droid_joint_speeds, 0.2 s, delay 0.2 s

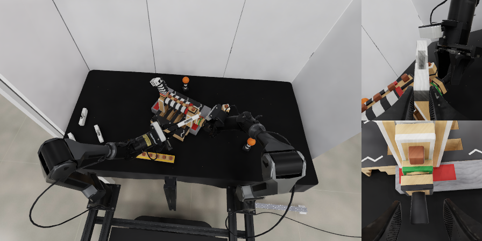R joints 6 86 -43 55 37 -92, 301 -157 89, 34 55 -76, 85 -53 -1, 46. L joints -52 84 -26 6 -49 25, 237 -9 185, 56 -82 -9, -76 -47 -45, 15. Camera -158 -24 922, 50 0 -87, 3 -100 2

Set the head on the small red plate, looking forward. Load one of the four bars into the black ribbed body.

[0.02, -0.02, 0.00, -0.05, -0.02, 0.11, 0.99, 0.00, 0.00, 0.00, 0.00, 0.00, 0.00, 1.00]
